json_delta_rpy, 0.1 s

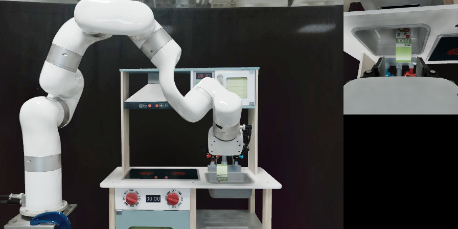R 532 163 79, 8 74 -66, -99 10 -1, 53. Camera 385 -857 269, -3 100 -4, 100 3 -1

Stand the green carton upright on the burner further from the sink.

{"arm": {"position": {"x": 2.4, "y": 5.6, "z": -8.0}, "rotation": {"roll": -1.2, "pitch": -0.4, "yaw": -0.5}, "grip": 0.63}}
